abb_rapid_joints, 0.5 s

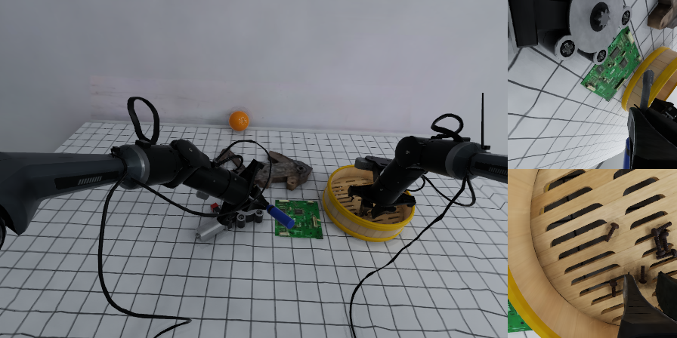R joints 1 109 -74 5 50 11, 390 -281 39, 11 -1 -99, -18 -98 -1, 22. L joints -26 105 -69 -57 36 -28, 352 0 108, 23 -66 -71, 58 -49 65, 5. Camera 23 30 512, 74 -2 -68, 1 -100 4
T_ROB_R: MoveAbsJ [1.1,108.5,-73.8,4.9,50.0,10.7], vmax, fine, tool0;
T_ROB_R: g_MoveTo 21.6;
T_ROB_L: MoveAbsJ [-26.4,104.7,-68.5,-57.2,35.7,-27.6], vmax, fine, tool0;
T_ROB_L: g_MoveTo 5.5;

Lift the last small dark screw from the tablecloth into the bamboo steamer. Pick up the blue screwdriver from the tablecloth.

T_ROB_R: MoveAbsJ [1.0,107.8,-74.0,5.6,50.2,10.3], vmax, fine, tool0;
T_ROB_R: g_MoveTo 22.0;
T_ROB_L: MoveAbsJ [-29.4,104.7,-69.1,-63.1,34.3,-30.7], vmax, fine, tool0;
T_ROB_L: g_MoveTo 0.0;
